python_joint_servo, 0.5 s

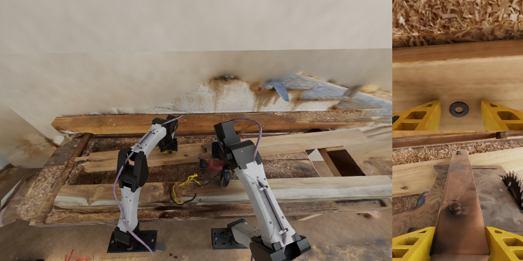R joints 17 73 88 -72 11 16, 290 -174 300, 57 -3 -82, -4 -100 0, 43. L joints -19 129 115 -74 0 -20, 424 87 88, 4 0 -100, 2 -100 0, 36. Camera -61 -54 871, 63 -1 -78, -3 -100 0
right.servo_j([0.290, 1.275, 1.540, -1.264, 0.193, 0.282])
right.gripper.move(0.043)
left.servo_j([-0.334, 2.251, 1.999, -1.286, -0.009, -0.352])
left.gripper.move(0.036)

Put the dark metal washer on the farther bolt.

right.servo_j([0.331, 1.215, 1.457, -1.226, 0.210, 0.316])
right.gripper.move(0.000)
left.servo_j([-0.334, 2.230, 1.949, -1.268, -0.012, -0.355])
